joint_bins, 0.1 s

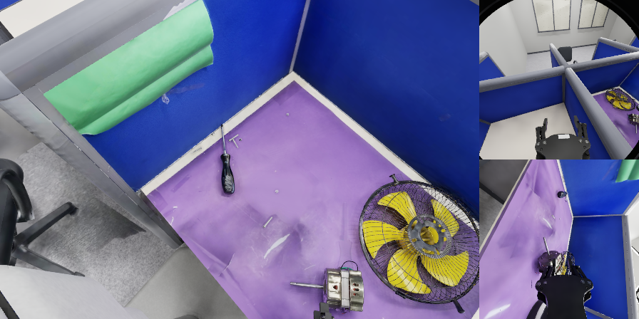R joints -70 38 18 -135 -61 -15 1, 268 -188 112, 77 49 -40, 38 16 91, 30. L joints -14 109 -13 -86 -84 57 -37, 470 444 530, 77 -27 -58, -34 -94 -3, 70. Camera 189 -52 748, 31 26 -92, 66 -76 1

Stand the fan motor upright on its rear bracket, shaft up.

129 130 127 128 123 130 130 107 128 128 128 128 128 128 128 255
